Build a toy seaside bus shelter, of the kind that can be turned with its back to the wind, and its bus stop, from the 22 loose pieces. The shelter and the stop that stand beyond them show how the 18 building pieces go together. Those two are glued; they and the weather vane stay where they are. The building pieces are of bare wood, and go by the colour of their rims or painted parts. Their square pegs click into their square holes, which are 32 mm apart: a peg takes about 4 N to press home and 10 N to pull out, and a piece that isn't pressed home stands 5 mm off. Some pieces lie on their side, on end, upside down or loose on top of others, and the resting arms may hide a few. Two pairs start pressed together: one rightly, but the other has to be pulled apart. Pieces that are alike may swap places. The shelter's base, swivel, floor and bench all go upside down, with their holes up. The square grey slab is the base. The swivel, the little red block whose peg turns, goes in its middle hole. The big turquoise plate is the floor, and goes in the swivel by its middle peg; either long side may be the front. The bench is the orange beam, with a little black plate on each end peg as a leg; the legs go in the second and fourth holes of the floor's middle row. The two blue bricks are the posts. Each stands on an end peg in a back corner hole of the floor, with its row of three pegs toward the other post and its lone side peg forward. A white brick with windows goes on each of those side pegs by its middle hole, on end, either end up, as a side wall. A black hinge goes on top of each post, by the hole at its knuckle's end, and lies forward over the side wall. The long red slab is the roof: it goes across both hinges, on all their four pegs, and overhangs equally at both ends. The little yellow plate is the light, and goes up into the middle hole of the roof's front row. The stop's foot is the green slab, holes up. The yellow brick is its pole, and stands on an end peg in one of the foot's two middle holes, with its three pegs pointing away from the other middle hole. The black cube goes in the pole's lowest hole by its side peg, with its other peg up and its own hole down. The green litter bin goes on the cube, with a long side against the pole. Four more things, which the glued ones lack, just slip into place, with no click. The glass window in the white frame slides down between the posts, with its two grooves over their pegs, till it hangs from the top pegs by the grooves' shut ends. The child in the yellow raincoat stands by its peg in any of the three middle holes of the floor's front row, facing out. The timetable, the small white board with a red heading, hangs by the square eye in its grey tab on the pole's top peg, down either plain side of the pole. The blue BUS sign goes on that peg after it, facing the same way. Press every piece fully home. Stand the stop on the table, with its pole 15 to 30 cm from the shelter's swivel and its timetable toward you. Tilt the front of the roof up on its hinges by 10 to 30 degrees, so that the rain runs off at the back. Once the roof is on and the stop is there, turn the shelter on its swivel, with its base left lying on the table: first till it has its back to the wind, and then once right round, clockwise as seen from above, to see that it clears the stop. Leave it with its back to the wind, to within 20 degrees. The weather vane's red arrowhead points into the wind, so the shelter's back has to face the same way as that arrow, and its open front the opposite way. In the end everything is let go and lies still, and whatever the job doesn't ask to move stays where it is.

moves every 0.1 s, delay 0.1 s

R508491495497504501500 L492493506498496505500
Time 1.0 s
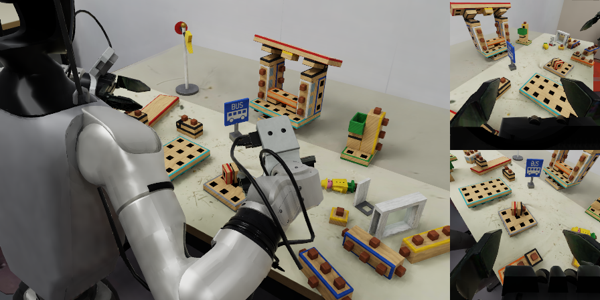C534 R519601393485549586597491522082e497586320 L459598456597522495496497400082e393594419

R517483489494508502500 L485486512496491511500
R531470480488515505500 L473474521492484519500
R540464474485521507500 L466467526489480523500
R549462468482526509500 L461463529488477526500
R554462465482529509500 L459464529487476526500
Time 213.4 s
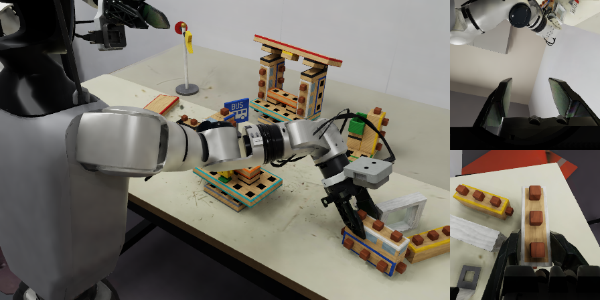C534 R563621374545569444422499437031e500587385 L474550422575526439555527579049e403552436

R498512499
R498511498
R499508497
R498508497
R498508497
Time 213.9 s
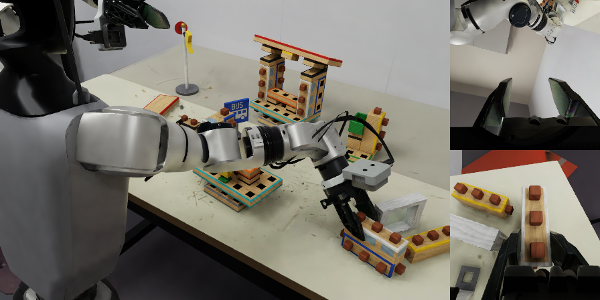C534 R563622374545569443422500437031e500587385 L474550422575526439555527579049e403552436

R498508497
R498508497
R498507497
R498507497
R497507497
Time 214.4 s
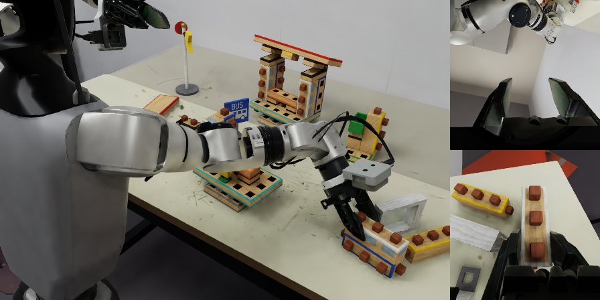C534 R563622374546569443422500437031e500587385 L474550422575526439555527579049e403552436

R497507497
R498507497
R497506498
R497507498
R497507497
R498503498
R499499499
R499496499500500501490
R499494500
R500494501
R501494501
R501495502
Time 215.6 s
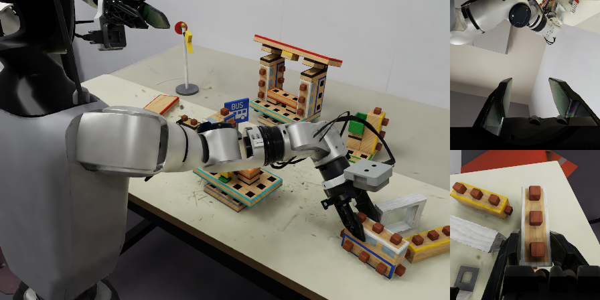C534 R563622373545570444423499436031e500587385 L474550422575526439555527579049e403552436

R501495502
R501495501
R501495501
R501496501
R501497501
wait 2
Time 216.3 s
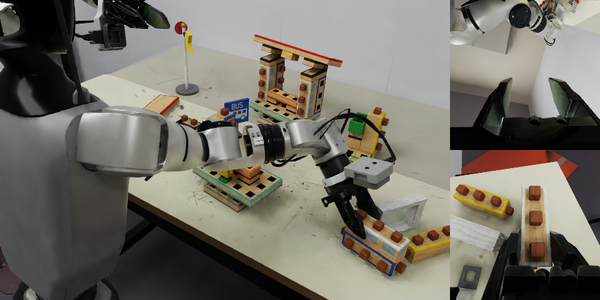C534 R563621374545570444422499437031e500586385 L474550422575526439555527579049e403552436

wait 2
R500503500
R499506500
R499507500
R499509498
R498511498499500502490
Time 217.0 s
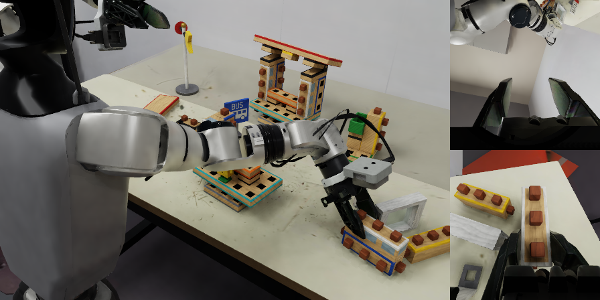C534 R563621374545569444422500437031e500586385 L474550422575526439555527579049e403552436

R498511498
R497510499
R497509499
R497509499500498503490
R497509499500498503490
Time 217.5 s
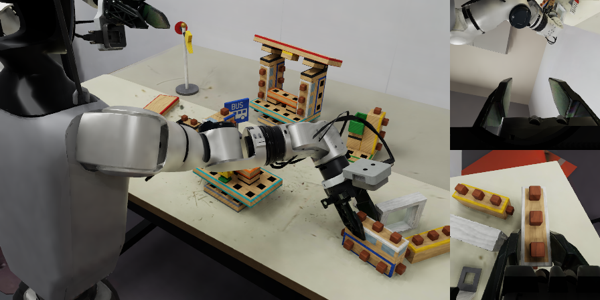C534 R563622374545568443422500438031e501586384 L474550422575526439555527579049e403552436

R497509499
R496510499
R496509499
R496509499
R496509499
R497509499
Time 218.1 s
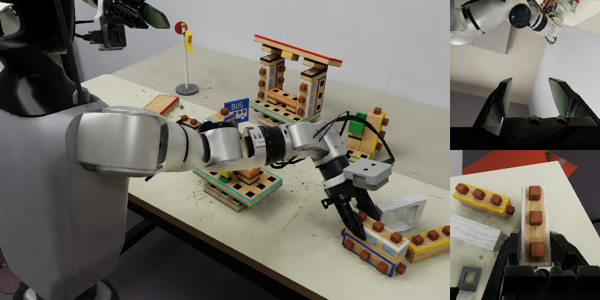C534 R563622374546569443422500437031e501586384 L474550422575526439555527579049e403552436

R497509499
R496509499
R496509499
R497505499500499502490
R498500499500500501490
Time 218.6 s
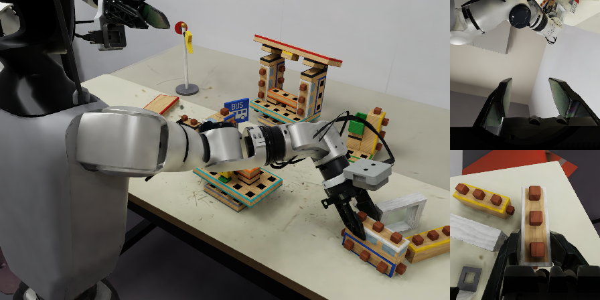C534 R563622374546569443422500437031e501586385 L474550422575526439555527579049e403552436

R499496500
R500493500500500500490
R501493500
R501493499
R501496501
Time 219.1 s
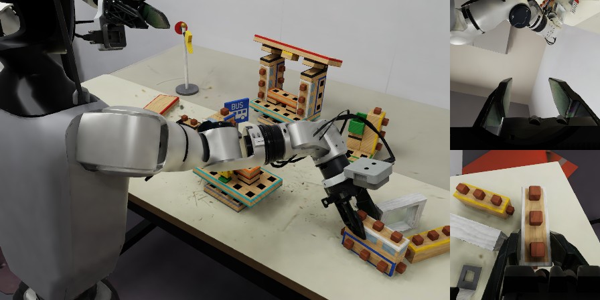C534 R563621374545569444423499436031e500586385 L474550422575526439555527579049e403552436

R501496501
R501497501
R501496500
R501497500
R501498500
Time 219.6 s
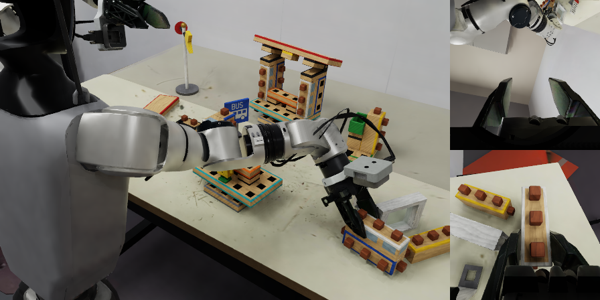C534 R563621374546569444423500436031e500586385 L474550422575526439555527579049e403552436

hold
hold
hold
hold
R500503500
R499506500
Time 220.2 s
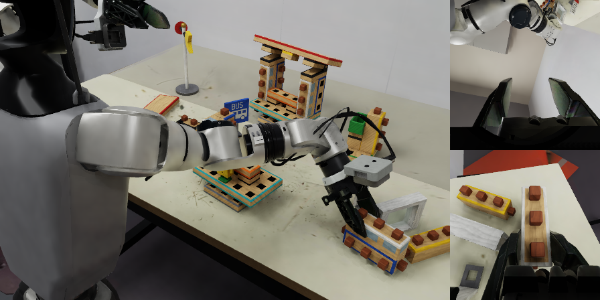C534 R563620374546569444423500436031e500586385 L474550422575526439555527579049e403552436

R499506500
R499508499
R498510499500500502490
R498509498
R498510498
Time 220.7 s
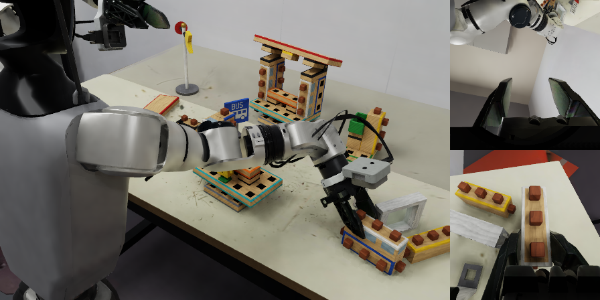C534 R563622375546568444423500436031e500586385 L474550422575526439555527579049e403552436

R498512498
R498512498
R497511498500499503490
R497511499500499503490
R497511499500498503490
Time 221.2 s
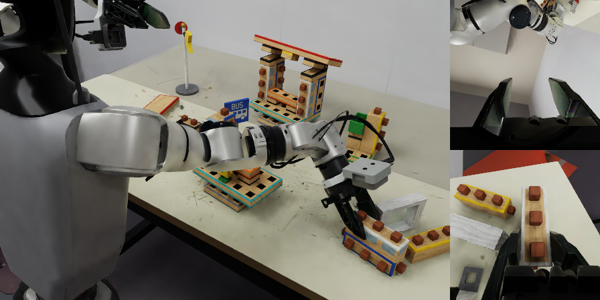C534 R564622375546568443422500438031e501586384 L474550422575526439555527579049e403552436

R496511499500499503490
R496511499500499503490
R496511499500499503490
R496511499500499503490
R496511499500499503490
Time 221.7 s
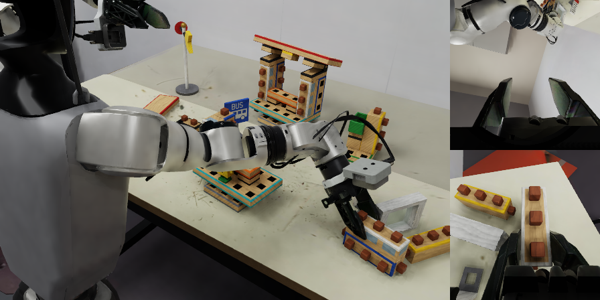C534 R564622375546568442422500438031e501586384 L474550422575526439555527579049e403552436

R496511498500499503490
R496510498500499503490
R496511499500498503490
R496510499500499503490
R496510498500499503490
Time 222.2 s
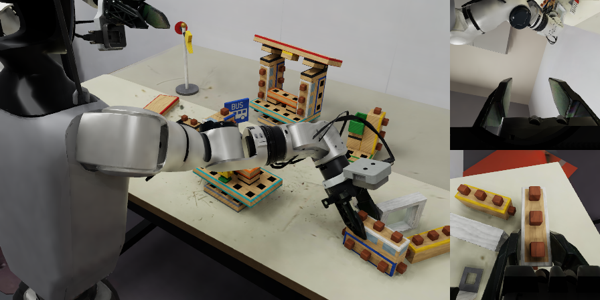C534 R564622375546568443422500438031e501586384 L474550422575526439555527579049e403552436

R497506499
R498501499500499502490
R499497499500500501490
R499492500500501500490
R500493500
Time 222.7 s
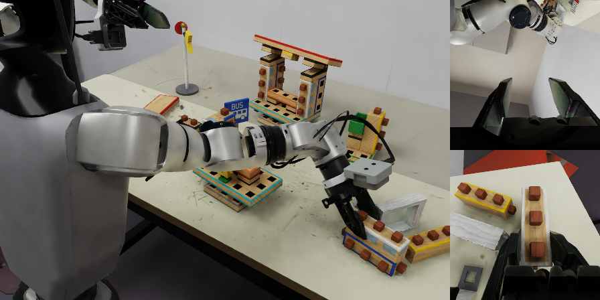C534 R564622375546568443423500436031e501586384 L474550422575526439555527579049e403552436

R501494501
R501496501
R501497502
R501496501
R501496501
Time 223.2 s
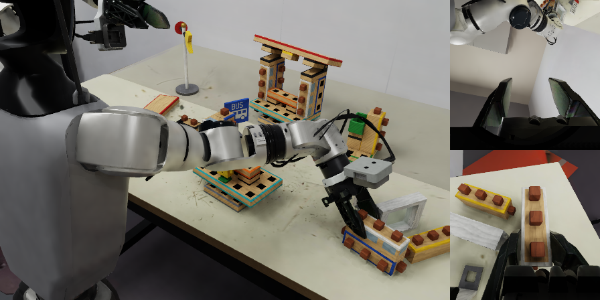C534 R564621375546568443423500437031e501586385 L474550422575526439555527579049e403552436

R501497500
R501498499
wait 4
R499503500
R499507500
R499506500
R498510500
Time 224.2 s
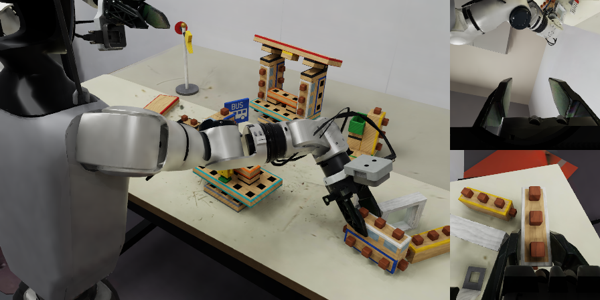C534 R564621375546568443422501438031e501586385 L474550422575526439555527579049e403552436

R498511499
R498511500500499502490
R498511499
R497513500500499503490
R497514500500499503490
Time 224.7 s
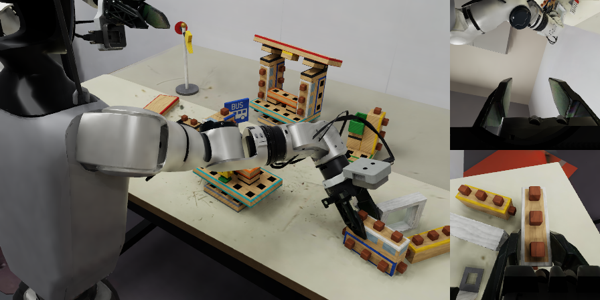C534 R564622375546567442422501438031e501586384 L474550422575526439555527579049e403552436

R497514500500498503490
R496513500501498503490
R496513500501498503490
R496513500501498503490
R495513500500498504490
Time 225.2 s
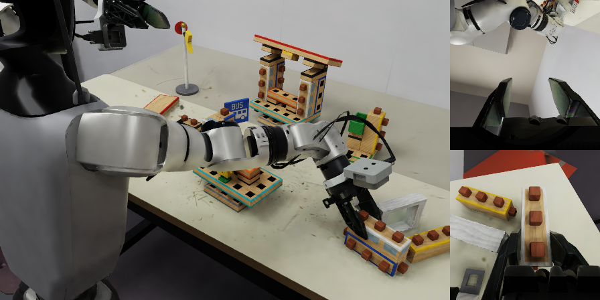C534 R564622375547567442421501438031e502586384 L474550422575526439555527579049e403552436

R496513500500498504490
R495513500500498504490
R495514500500498504490
R495513500501498503490
R495513500501498503490
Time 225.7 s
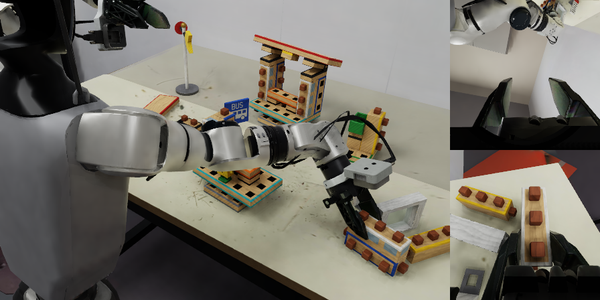C534 R564622375546567442421501438031e502586384 L474550422575526439555527579049e403552436

R495513500500498503490
R495513500500499504490
R495513500500499504490
R495514500500498504490
R495513500500498504490
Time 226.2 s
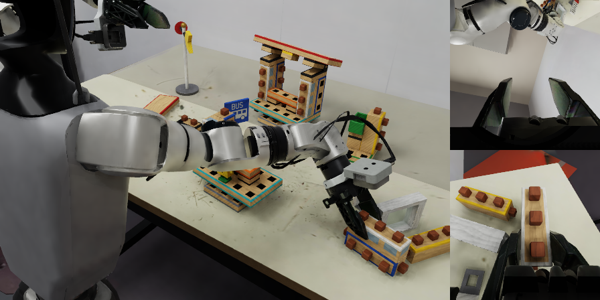C534 R564622375547567442421501438031e502586384 L474550422575526439555527579049e403552436

R495513500501498504490
R496510500500498503490
R497506500
R497503500500500502490
R498499500
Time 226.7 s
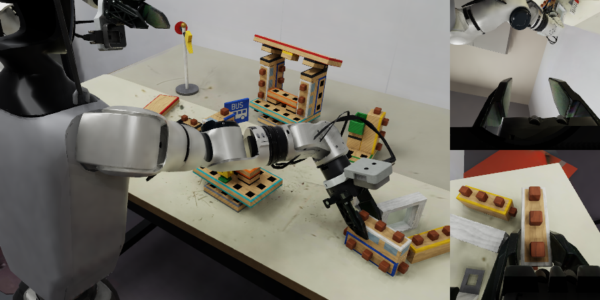C534 R565622375547567442422501438031e502586384 L474550422575526439555527579049e403552436

R499496500500500500490
R500493500
R500495500
R499499502
R499501502
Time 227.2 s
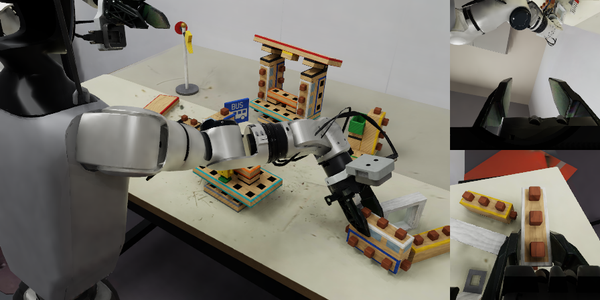C534 R565620374547567442422501438031e502585384 L474550422575526439555527579049e403552436

R499501502
R499502502
R499502502
R499502502
hold
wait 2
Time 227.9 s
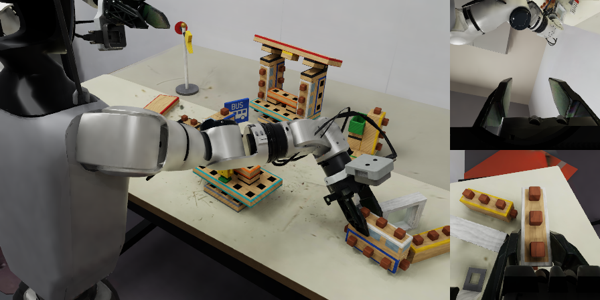C534 R565620375547567442422501437031e501585384 L474550422575526439555527579049e403552436

R499504500
R499508500
R499507500
R499509498
R499510497500500501490
R499511497
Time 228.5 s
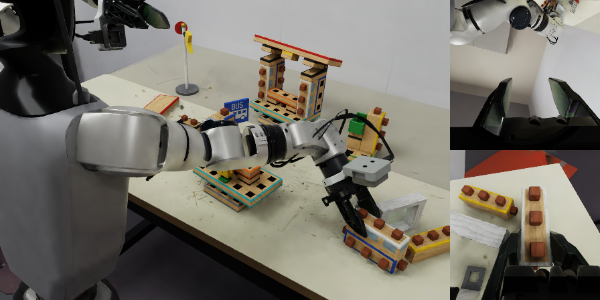C534 R564621375547567442422501437031e501586384 L474550422575526439555527579049e403552436

R499511497500500502490
R499514498500499503490
R498516498500499503490
R497515498501499503490
R497515498501499503490
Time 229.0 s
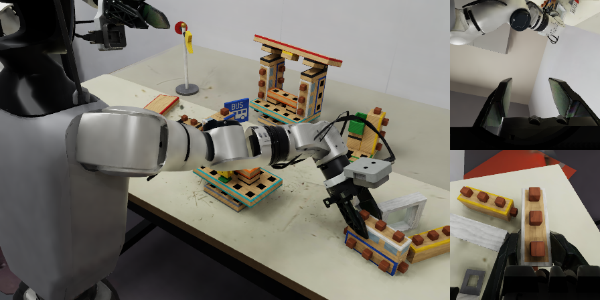C534 R565622375547566441421501438031e503585383 L474550422575526439555527579049e403552436

R496515498501498504490
R496515498501498504490
R496514498501498504490
R495514498501498504490
R495515498501499504490
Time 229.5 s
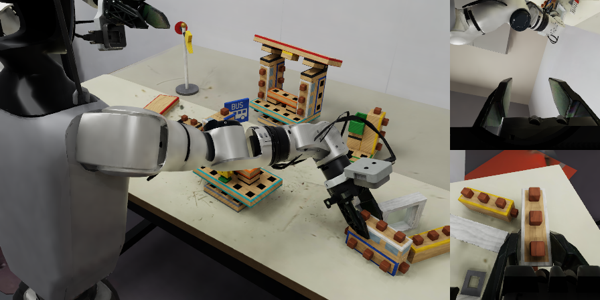C534 R565622375548566441421501438031e503585383 L474550422575526439555527579049e403552436

R495514498500499504490
R495515499500499504490
R495515499501499504490
R495515498501498505490
R495515498501498505490
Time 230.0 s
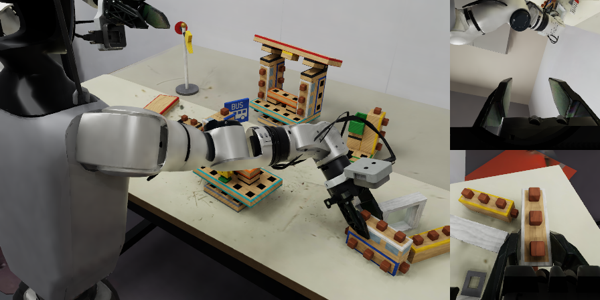C534 R565622375548565441421502438031e503585383 L474550422575526439555527579049e403552436

R495514498501498504490
R495515498501499504490
R495515498501499504490
R495515499501499505490
R495514499501499504490
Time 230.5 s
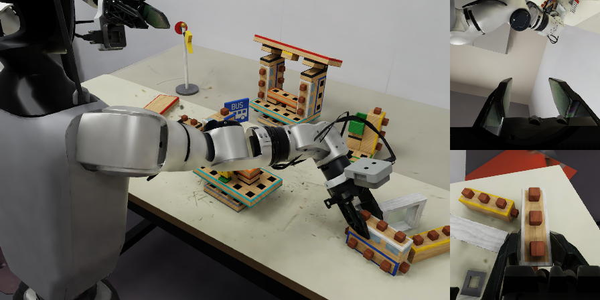C534 R565622375548565441422502438031e503585383 L474550422575526439555527579049e403552436

R495515499501499504490
R495514498501499504490
R494515498501499505490
R495511499500499504490
R496507499500499503490
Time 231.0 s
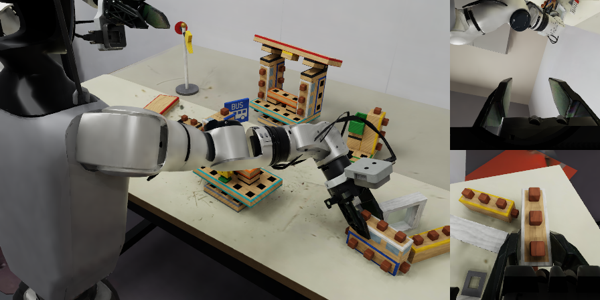C534 R565622375548565441421502438031e503585383 L474550422575526439555527579049e403552436

R497503499
R498500499500499502490
R499497499500500500490
R500494500
R501495499
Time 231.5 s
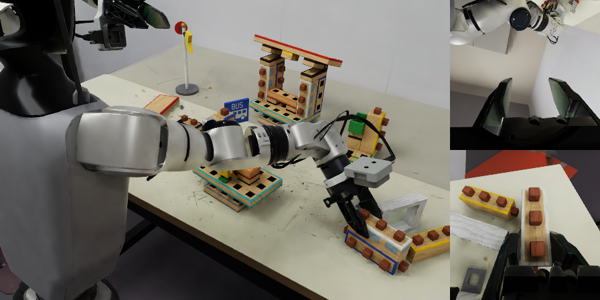C534 R565621375548566442422501437031e502585384 L474550422575526439555527579049e403552436

R501497499
hold
hold
R500503500
R500507500
R499510500
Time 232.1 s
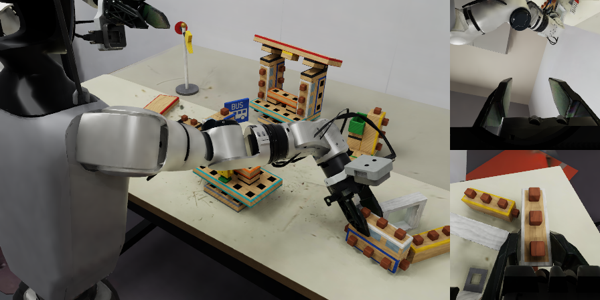C534 R565621375548566442422501437031e502585384 L474550422575526439555527579049e403552436

R499510498499500501490
R499510497
R498513497
R497515498
R497517498
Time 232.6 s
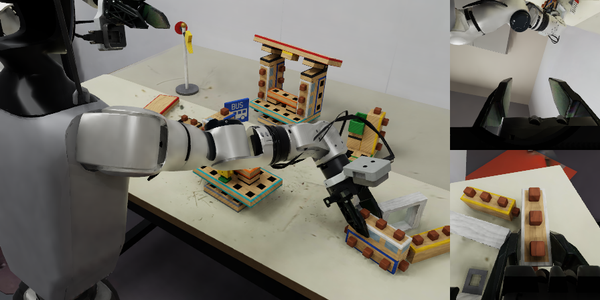C534 R565622376548564441421502438031e504584383 L474550422575526439555527579049e403552436

R497517498500498503490
R496516498500498504490
R495516498500498504490
R495516498501498505490
R495516498501498505490
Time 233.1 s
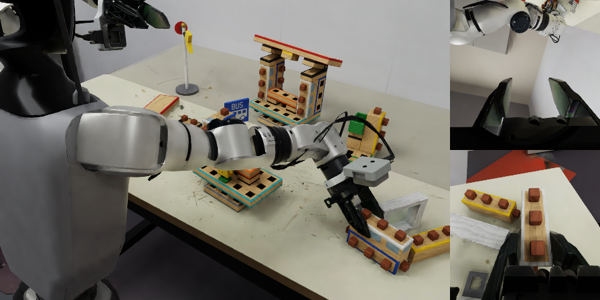C534 R566622375549563440421502438031e504584383 L474550422575526439555527579049e403552436

R495516498501498504490
R495516498500499504490
R495516498500499504490
R494516499500499505490
R494516498501498505490
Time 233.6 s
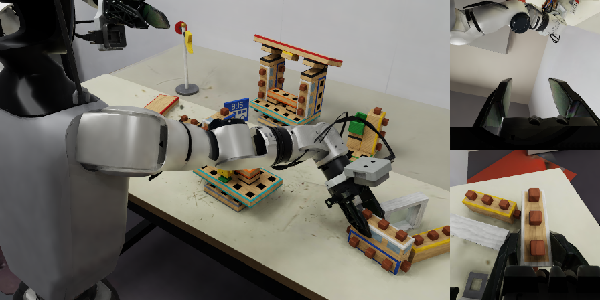C534 R566622375549563440421502438031e505584382 L474550422575526439555527579049e403552436

R494516498501498505490
R494516498501498505490
R494516499501499505490
R494516499501499505490
R494512499501499504490
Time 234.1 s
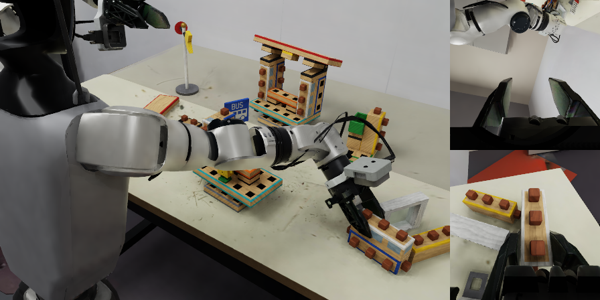C534 R566622375550563440422502438031e505584382 L474550422575526439555527579049e403552436

R496508499500499503490
R497504499
R498501499500500502490
R499497499
R500494500501500500490
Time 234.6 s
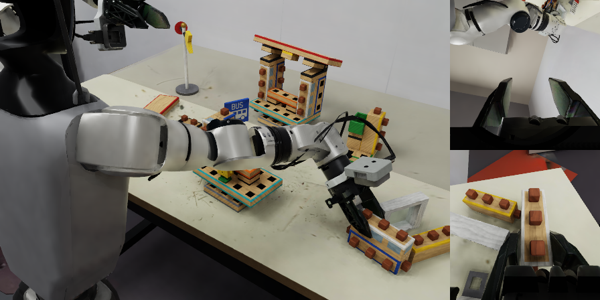C534 R566622375550563440422502437031e504584383 L474550422575526439555527579049e403552436

R500495500
R501497500
hold
hold
hold
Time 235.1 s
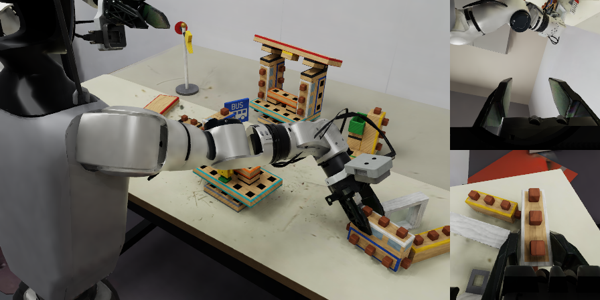C534 R566620376550564441422502437031e503584383 L474550422575526439555527579049e403552436

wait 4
R500494500
R500487500
R500483500
R499483500
R499489499
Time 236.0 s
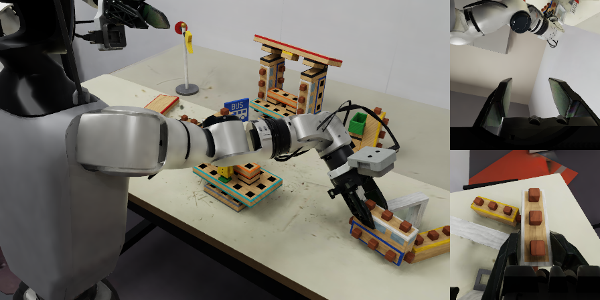C534 R567616376550564441422503437031e503583384 L474550422575526439555527579049e403552436

R499495499
hold
hold
hold
R499489500
R499479498
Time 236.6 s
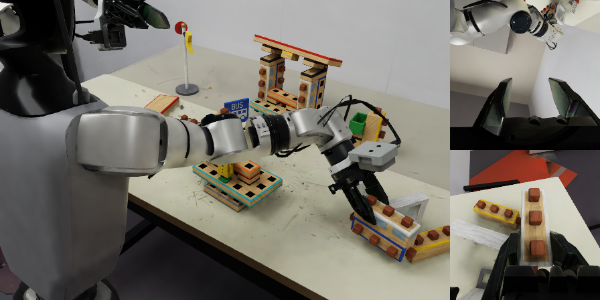C534 R566614375550564441422503437031e502583385 L474550422575526439555527579049e403552436

R499472497
R499472496
R499483498
R499493499
hold
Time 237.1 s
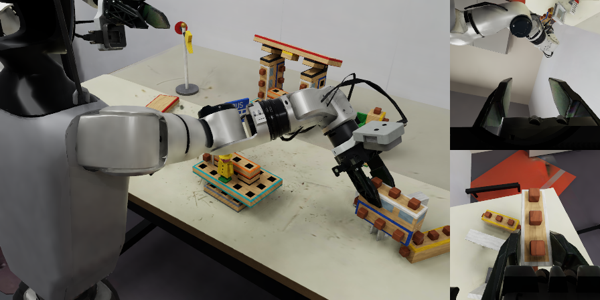C534 R566604375550564441422503437031e502580387 L474550422575526439555527579049e403552436

hold
hold
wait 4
R509490495499500494490
R517480490499500488490
R528463481498499478490
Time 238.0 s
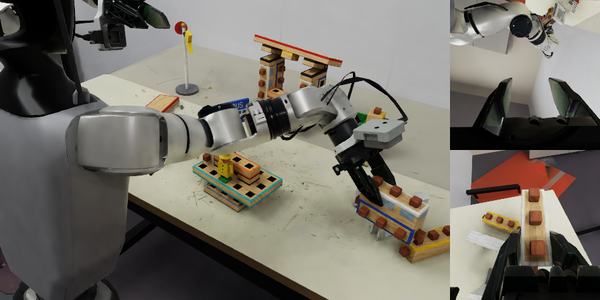C534 R567603374550563441422503437031e502580388 L474550422575526439555527579049e403552436

R534451475497499472490
R534439473494498468490
R531432475493497466490
R523427479490495466490
R517423482489495466490
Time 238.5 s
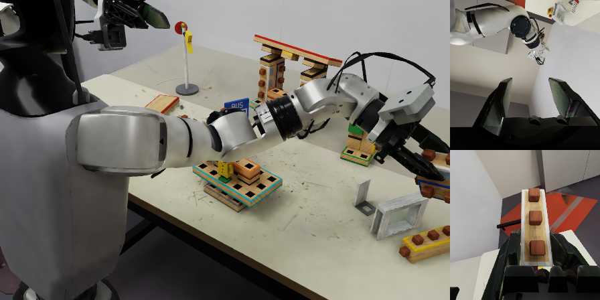C534 R581579364574530440433531433031e506580383 L474550422575526439555527579049e403552436

R509421487486494467490
R504421490485494468490
R495421496482493469490
R490421501481493469490
R482423508479492470490
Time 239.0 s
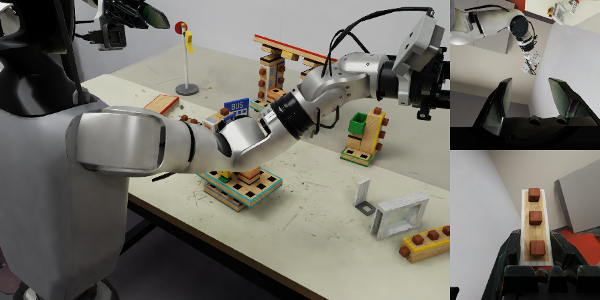C534 R584549360583484446456542421031e510580378 L474550422575526439555527579049e403552436

R477425513477492471490
R469432521475492472490
R465436525473493472490
R459444532472493474490
R456450536471494475490
